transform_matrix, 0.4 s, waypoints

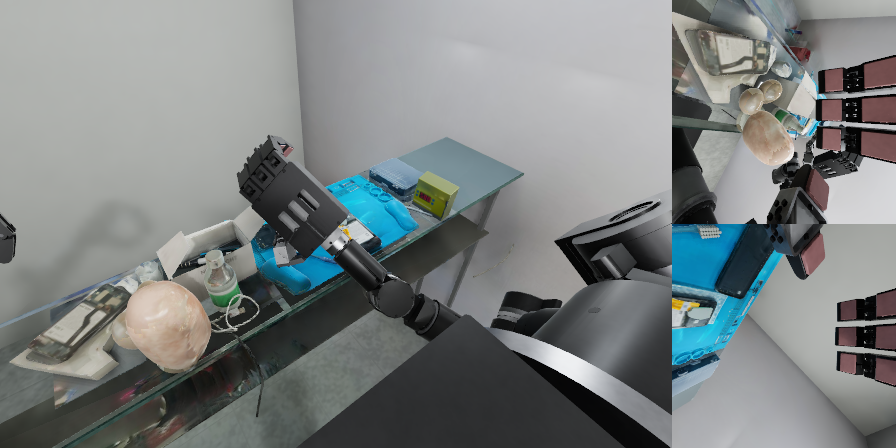R 601 -253 195, 77 51 -38, 61 -43 67, 71, tips -26 91 161, -16 163 188, -20 186 164, -19 206 136. L 588 174 282, -59 -78 19, -74 62 26, 40, tips -21 -99 156, -32 -139 155, -37 -159 131, -36 -177 103. Base. Head -36 41. Camera 96 -37 595, 61 -44 -66, -58 -82 0
right matrix: -0.174 0.610 0.773 0.601 0.750 -0.426 0.506 -0.253 0.638 0.668 -0.383 0.195; gripper: 0.071; thumb: -0.026 0.091 0.161; index: -0.016 0.163 0.188; middle: -0.020 0.186 0.164; ring: -0.019 0.206 0.136
left matrix: 0.320 -0.737 -0.595 0.588 -0.017 0.623 -0.782 0.174 0.947 0.260 0.187 0.282; gripper: 0.040; thumb: -0.021 -0.099 0.156; index: -0.032 -0.139 0.155; middle: -0.037 -0.159 0.131; ring: -0.036 -0.177 0.103
base: 0.000 0.000 0.000
head: -0.631 0.722

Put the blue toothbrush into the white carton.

right matrix: 0.029 0.556 0.831 0.626 0.564 -0.695 0.446 -0.292 0.826 0.455 -0.334 0.180; gripper: 0.070
left gripper: 0.039; thumb: -0.020 -0.099 0.156; middle: -0.037 -0.160 0.131
